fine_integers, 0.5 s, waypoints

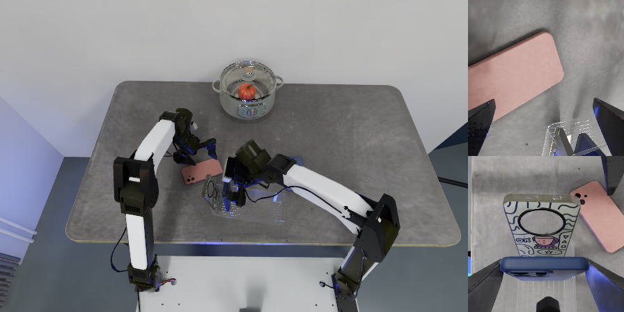R 259 67 162, 7 59 -80, 99 -14 -1, 71. L 400 154 79, -6 -43 -90, 3 -90 43, 87. Camera -89 50 925, 52 0 -86, 0 -100 1
25939,6667,16178,-19931,-17241,-6501,7138,40008,15387,7919,26942,196,-907,8686

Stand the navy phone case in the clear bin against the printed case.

26284,7418,14688,-20061,-17252,-6569,3080,39995,15481,7837,26812,130,-1127,8820
